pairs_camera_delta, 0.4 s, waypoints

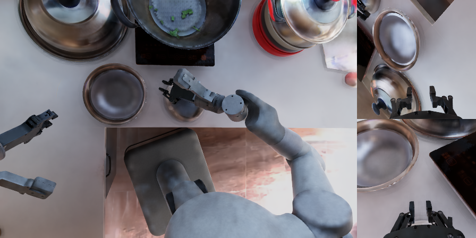R -47 -112 714, -82 -33 48, 41 -91 8, 20. L -341 4 537, 24 -40 88, -69 57 45, 31. Camera 766, 19 0 -98

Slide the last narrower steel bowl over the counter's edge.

R: position x=+5 y=+6 z=+14 rotation rx=-0.6 ry=+0.2 rz=+0.4 grip=+50 | L: position x=+0 y=+0 z=+0 rotation rx=-0.1 ry=-0.1 rz=+0.1 grip=+1
